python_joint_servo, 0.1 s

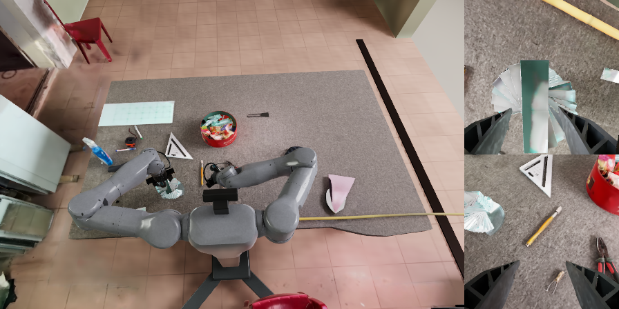R joints -10 -56 -15 -128 118 19 -62, 325 58 202, 44 36 -82, 64 -77 0, 49. L joints 156 11 -137 -115 15 -28 -68, 314 318 176, -1 0 -100, -42 91 0, 49. Camera -194 -40 1360, 49 0 -87, -5 -100 -2
right.servo_j([-0.176, -0.983, -0.255, -2.242, 2.060, 0.327, -1.079])
right.gripper.move(0.049)
left.servo_j([2.727, 0.196, -2.393, -2.015, 0.253, -0.492, -1.193])
left.gripper.move(0.049)

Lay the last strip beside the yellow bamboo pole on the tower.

right.gripper.move(0.050)
left.servo_j([2.656, 0.022, -2.417, -2.040, 0.224, -0.531, -1.321])
